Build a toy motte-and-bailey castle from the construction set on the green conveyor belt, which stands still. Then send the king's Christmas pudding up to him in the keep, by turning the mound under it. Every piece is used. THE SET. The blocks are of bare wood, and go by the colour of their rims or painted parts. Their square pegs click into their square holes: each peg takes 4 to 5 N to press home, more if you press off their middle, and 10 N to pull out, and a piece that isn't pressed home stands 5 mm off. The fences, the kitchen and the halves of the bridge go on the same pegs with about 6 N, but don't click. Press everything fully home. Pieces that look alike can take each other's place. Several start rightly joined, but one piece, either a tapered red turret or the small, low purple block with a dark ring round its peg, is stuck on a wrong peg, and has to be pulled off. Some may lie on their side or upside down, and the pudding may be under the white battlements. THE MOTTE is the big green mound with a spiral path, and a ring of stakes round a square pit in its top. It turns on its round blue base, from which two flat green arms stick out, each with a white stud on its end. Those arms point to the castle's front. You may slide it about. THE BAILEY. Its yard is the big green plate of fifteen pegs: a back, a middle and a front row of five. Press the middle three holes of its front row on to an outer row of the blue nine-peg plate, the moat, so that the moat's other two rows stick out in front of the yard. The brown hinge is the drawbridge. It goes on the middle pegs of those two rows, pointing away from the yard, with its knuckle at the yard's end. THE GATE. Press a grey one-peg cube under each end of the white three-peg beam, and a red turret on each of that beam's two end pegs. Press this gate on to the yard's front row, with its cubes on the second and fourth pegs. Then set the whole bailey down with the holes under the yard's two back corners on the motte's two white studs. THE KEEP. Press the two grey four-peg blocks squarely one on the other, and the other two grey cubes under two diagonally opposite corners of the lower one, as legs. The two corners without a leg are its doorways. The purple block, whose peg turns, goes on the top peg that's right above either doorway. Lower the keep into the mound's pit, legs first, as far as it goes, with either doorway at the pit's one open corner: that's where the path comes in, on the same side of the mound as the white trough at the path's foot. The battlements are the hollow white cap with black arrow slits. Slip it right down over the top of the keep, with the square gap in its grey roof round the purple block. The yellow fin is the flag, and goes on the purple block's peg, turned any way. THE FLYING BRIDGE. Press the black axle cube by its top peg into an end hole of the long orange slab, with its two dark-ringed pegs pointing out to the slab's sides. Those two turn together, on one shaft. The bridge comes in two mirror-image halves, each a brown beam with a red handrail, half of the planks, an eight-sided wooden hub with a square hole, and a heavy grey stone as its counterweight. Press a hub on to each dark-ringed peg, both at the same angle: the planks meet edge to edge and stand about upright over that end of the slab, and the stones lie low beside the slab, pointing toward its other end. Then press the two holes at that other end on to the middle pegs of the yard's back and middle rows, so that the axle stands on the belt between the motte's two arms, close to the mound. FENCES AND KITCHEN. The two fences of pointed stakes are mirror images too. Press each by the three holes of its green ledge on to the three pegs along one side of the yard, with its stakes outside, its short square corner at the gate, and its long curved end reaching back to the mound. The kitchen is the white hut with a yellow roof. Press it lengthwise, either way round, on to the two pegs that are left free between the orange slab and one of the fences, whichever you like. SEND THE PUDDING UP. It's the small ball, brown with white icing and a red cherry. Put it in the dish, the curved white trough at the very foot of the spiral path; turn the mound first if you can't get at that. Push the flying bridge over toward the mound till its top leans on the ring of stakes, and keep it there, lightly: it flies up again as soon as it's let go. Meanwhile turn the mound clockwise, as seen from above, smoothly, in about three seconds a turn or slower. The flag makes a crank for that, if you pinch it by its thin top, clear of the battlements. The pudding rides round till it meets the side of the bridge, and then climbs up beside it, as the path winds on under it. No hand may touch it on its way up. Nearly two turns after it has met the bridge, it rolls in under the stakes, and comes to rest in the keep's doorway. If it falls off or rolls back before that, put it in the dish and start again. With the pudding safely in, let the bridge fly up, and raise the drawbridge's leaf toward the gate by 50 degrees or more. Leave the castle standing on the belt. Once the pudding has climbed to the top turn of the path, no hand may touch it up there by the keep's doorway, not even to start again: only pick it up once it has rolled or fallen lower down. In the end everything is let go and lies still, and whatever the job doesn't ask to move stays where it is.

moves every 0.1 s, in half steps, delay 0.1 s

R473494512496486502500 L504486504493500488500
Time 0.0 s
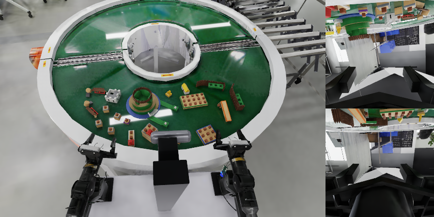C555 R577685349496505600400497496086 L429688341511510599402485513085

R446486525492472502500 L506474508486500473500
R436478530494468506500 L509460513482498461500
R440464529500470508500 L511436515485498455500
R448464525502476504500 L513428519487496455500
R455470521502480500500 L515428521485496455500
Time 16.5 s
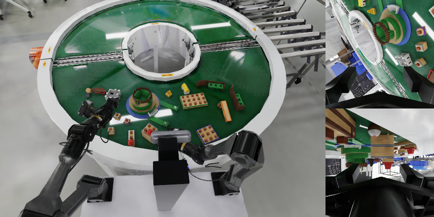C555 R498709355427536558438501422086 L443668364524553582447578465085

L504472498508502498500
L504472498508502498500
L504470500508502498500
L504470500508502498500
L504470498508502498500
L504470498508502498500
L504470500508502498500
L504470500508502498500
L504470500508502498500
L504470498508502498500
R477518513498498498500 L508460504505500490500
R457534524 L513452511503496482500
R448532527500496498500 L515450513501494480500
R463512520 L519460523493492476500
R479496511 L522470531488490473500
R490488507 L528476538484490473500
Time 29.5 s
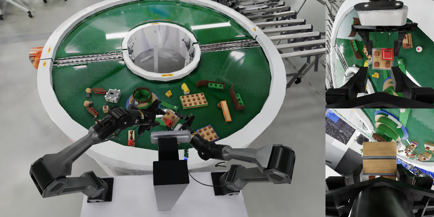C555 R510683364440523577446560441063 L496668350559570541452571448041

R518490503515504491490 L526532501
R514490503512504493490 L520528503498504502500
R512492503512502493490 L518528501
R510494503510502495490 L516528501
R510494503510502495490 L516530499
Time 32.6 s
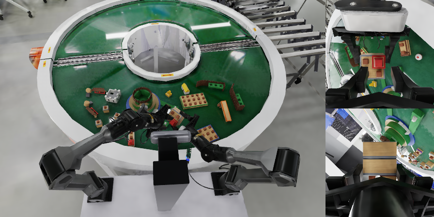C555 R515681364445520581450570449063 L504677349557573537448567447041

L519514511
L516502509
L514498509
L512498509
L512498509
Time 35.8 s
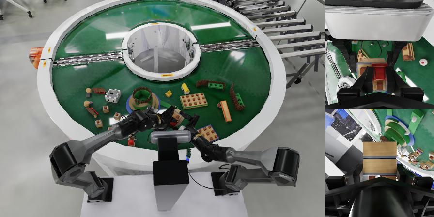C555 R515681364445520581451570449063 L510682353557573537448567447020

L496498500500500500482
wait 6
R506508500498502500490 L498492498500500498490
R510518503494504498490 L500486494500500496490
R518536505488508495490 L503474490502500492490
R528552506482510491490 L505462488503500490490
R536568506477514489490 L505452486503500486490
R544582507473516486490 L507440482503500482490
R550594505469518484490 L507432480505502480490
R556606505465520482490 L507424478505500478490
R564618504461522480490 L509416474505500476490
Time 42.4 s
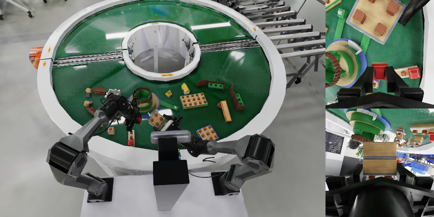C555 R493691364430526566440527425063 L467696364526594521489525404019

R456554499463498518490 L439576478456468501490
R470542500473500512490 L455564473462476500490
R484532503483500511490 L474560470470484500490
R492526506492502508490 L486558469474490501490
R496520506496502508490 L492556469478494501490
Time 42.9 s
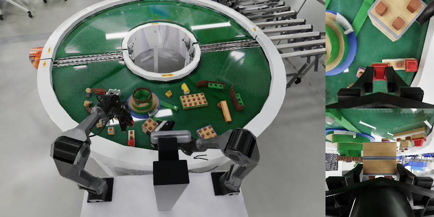C555 R486704363426535558440506420063 L457705364524596511505510401019

R498514506498504508490 L494550472480494499490
R500508506500504506490 L496544472482496499490
R500506506500504506490 L495540474482496499490
R502506504500504506490 L496538472482498499490
R500504504500504506490 L496538472482498501490
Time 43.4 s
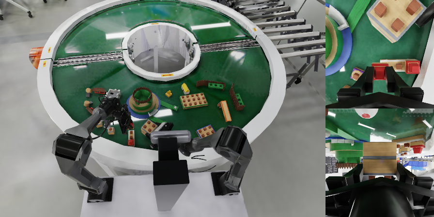C555 R484710364426535557440503420063 L457711364524597510508508401019

R500502502500504506490 L496538470482496501490
R502500502 L498534470482496499490
R502494502 L498528470482498499490
R502488500 L498522470482498499490
R504486500 L498520470482498501490
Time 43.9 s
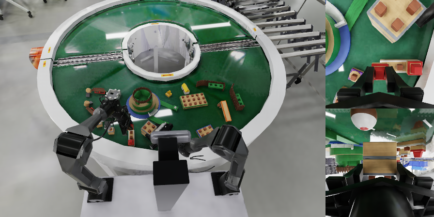C555 R484712364426535557439502420063 L456714364524597509509507401019

R504486500 L500520470482498501490
R504486502 L500520470482498501490
R504486500 L498518470484498501490
R504486500 L498516470484498499490
R504486502 L498518470484498499490
R504486502 L498518470484500501490
R504486500 L500516470484498501490
R504486502 L500516470482498501490
R504486502 L498516470484498501490
R504486502 L498516470484498501490
R510488501498504504490 L498516470484498501490
R516488501498508504490 L498516470484498501490
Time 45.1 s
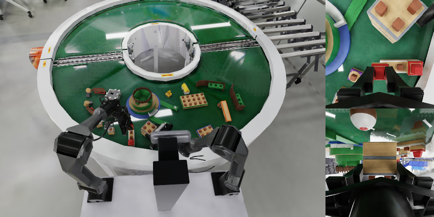C555 R484712364426535557439502420063 L456714364524597509509507401019

R516488501498506504490 L498516470484498501490
R514488501498506504490 L498516470484498501490
R504486502502502502490 L497514474484500499490
R498486504 L499512478488500499490
R498486504 L499508486492500500490
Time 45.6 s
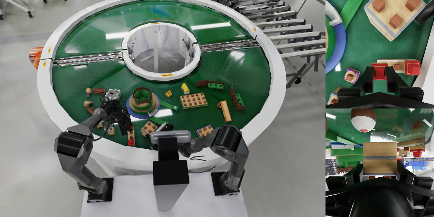C555 R485712364426536557439501421063 L456715363524597506509504401019

R498486504 L501504490
R500488502 L500504492
R502490502 L500504492
R502490502 L500504492
R502490502 L500504492
R504492502 L500504492
R504492502 L500502492
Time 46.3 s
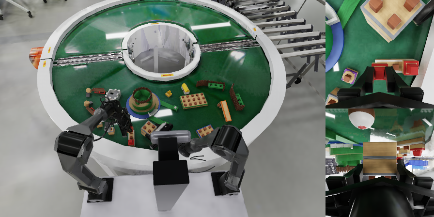C555 R484712364426535557439501421063 L456716362524597505509502400019

R504490502 L500502494
R504490502 L500502496
R504492502
R504492502
R504490502
R504502502
R504512502500502500490
R504516502
R504510502500502500490
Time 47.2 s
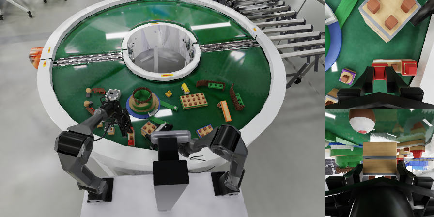C555 R484713364426535557439501421063 L456716361524597503509501400019

R504506502
R504508502500502500490
R504510502
R506510500500502500490
R506508502
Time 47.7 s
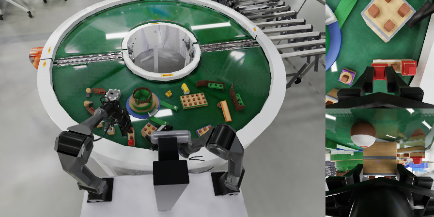C555 R484717364427537557439502421063 L456716361524597503509501400019

R504502500
R506502500
R506502500
R506502500
R506502500
R506502500
R506502500
R506502500
R506504500
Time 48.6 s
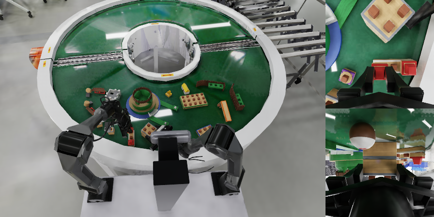C555 R484717364426536557439502420063 L456716361524597503510501400019

R506504500
R506504500
R506506500
R506506500
R502502500500500500523
R498498502500500502523
R500496500500500500519
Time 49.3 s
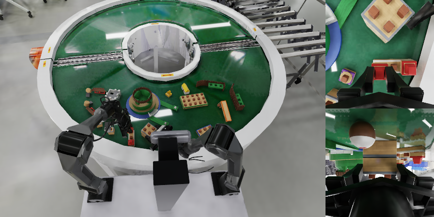C555 R484716364426535557439502420074 L456716361524597503510501400019

R502500498
R508494494
R513484489
R519476485
R523472483
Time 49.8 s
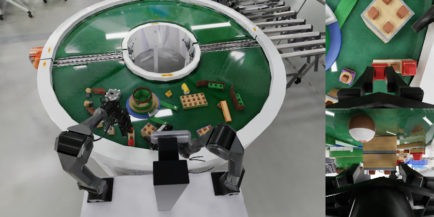C555 R484714364425533558439501420085 L456716361524597503510501400019

R519484487
R514496493
R508504494496500494500
R508506496496502496500
R508506496
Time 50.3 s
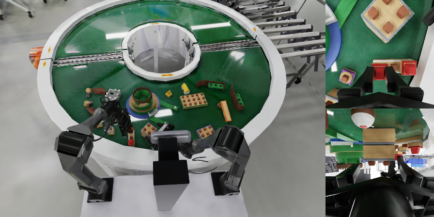C555 R486710362425533557440501420085 L456716361524597503510501400019

R508506496
R508504496
R508504498
R506504498
R506504498
R508504498
R506502498
R506504498
R508504498
R508502498
R508504498
R506504498 L500504500
R506502500 L502510502
R506502500 L502516502
R506502500 L502512504
R508502500 L502506506
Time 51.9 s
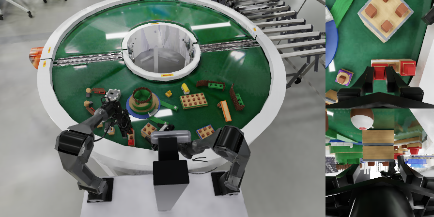C555 R486711362425533557440501420085 L456718360524597501510499400019

R508502500 L502500508
R506504500 L502500506
R506506500 L502500506
R506506498 L500500506
R506504498 L500500506
R506506498 L502500506
R506506498 L502498506
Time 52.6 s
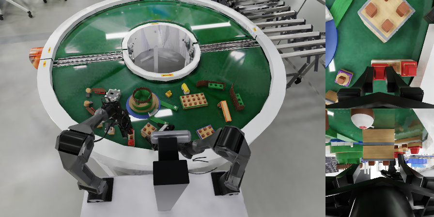C555 R486710362425533557440501420085 L456718360524597502510499400019

R506504498 L502500506
R506506498 L500500508
R506506498 L500498508
R506504498 L502498506
R506506498 L505498510506500496490
R506506498 L507496514510500495490
R506506498 L507496514510500495490
R506506498 L503496512508500496490
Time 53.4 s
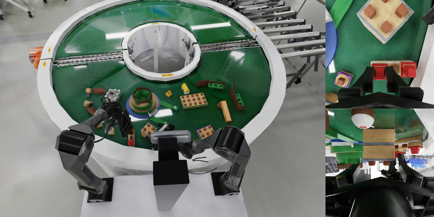C555 R486710362425533557439501420085 L457719360525597502509500400019

R506506498 L498496506502500500490
R504504498 L494498500500500504490
L494498500
L496498504
L494498504
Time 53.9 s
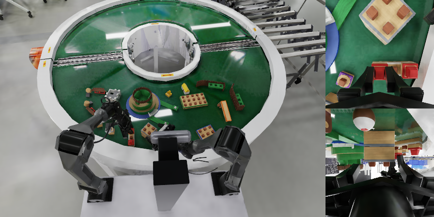C555 R486711362426534557439501421085 L457719361526597503510500400019

L494498504
L494498504
L496498504
L494498504
L496498504
L498498502
hold
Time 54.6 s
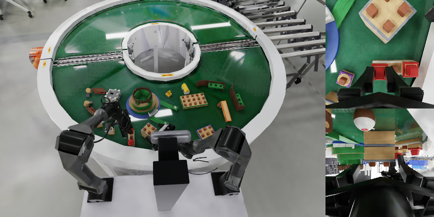C555 R487711362426535557439501421085 L456719361525597503509501400019

hold
hold
hold
hold
hold
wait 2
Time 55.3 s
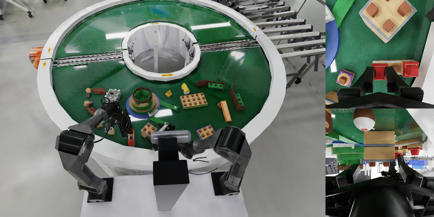C555 R487711362426535557439501421085 L456719361524597503509501400019

hold
L502498504
L502496504
L502498504
L502500504
L502502504
L502504504
L502506502
L500506502
L500508500
L500510498
L502508496
L504508494
L502506494
L502504494
L498504498
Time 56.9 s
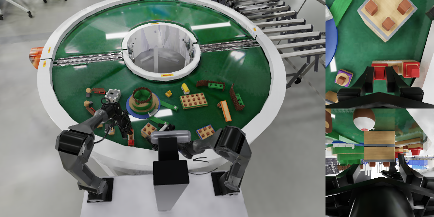C555 R487711362426535557439501421085 L456720361524597503510501400019

L496502502
L496502506
L497502510
L501502510
L507500510
L510500507
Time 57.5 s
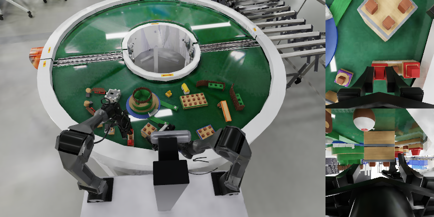C555 R487711362426535557439501421085 L456720361524597503510501400019

L510500505
L508500500
L506500498
L495520490494502504490
L485540479488506507490
L480552469483508511490
